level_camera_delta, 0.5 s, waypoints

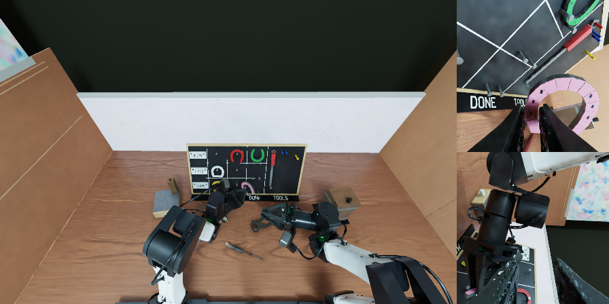R 114 608 295, -98 -2 19, 0 -100 -7, 33. L 53 711 445, 68 19 71, 48 -85 -23, 11. Camera 849, -1 72 70, 100 2 0

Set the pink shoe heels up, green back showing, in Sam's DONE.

R498497507501503501501 L510453398458559455489
